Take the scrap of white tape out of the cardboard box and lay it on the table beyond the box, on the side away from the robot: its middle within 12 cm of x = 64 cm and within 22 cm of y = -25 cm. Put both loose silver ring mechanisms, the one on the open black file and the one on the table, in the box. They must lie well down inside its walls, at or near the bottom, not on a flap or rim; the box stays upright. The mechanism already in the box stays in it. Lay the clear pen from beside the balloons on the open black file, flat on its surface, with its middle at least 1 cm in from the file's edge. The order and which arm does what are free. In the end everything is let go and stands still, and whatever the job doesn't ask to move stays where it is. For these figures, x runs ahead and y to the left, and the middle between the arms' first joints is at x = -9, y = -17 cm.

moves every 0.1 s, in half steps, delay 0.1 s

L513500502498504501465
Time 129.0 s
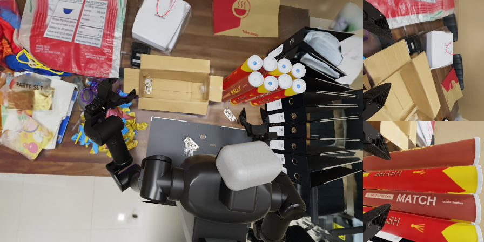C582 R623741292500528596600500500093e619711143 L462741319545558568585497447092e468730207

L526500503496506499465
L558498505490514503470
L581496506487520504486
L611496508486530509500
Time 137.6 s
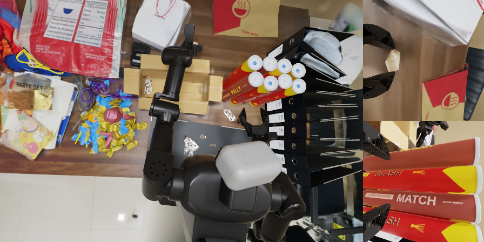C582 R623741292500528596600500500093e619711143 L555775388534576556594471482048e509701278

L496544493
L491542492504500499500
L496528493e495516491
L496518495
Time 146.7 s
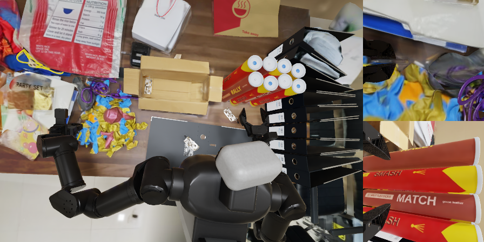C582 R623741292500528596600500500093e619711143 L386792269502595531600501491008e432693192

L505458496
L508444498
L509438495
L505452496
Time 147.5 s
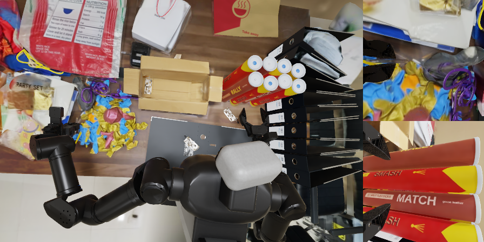C582 R623741292500528596600500500093e619711143 L388778269502595531600501491008e431688188

L501500496
L501500496
hold
hold
L501500496
L501500496
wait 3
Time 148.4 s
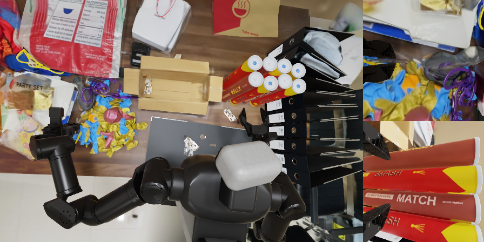C582 R623741292500528596600500500093e619711143 L388778269502595531600501492008e431687188

hold
L513496502500504500500
L526492504498508499500
L555488508496516499500
L577484512492522500500
L605486516490530503500
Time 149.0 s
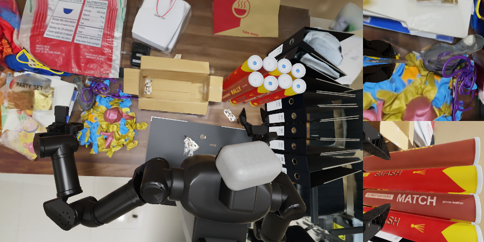C582 R623741292500528596600500500093e619711143 L396776269505596528599500484008e431686187

L622492517491536505500
L634498513491538505500
L633502511491538505500
L635500509493538504500
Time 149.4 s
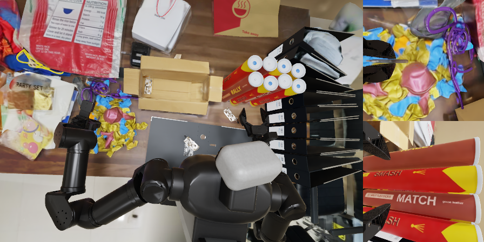C582 R623741292500528596600500500093e619711143 L420775272507598520592501462008e430684188

L636498507495538504500e494512529
L637498504496538501500e492514536
L640500507498540501500
L639504502498542501500
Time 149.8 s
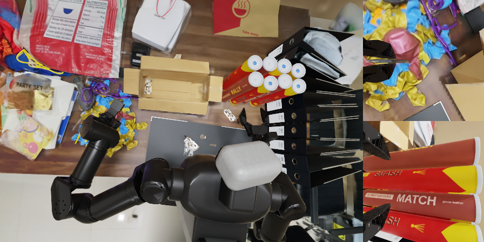C582 R623741292500528596600500500093e619711143 L443775272509599514582501442008e428684192

L639508497497546497500
L635514490496550495500
L632518487499552496500
L630524479501558491500
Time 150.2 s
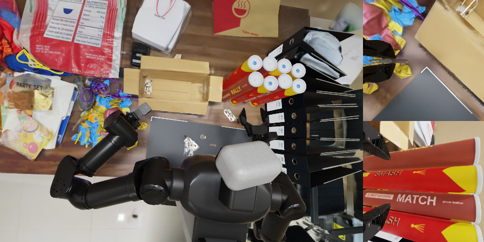C582 R623741292500528596600500500093e619711143 L473777271514599508557499418008e425685208

L626530474503562489500
L617534460506564486500
L614534450509566481500
L571540457503542489500
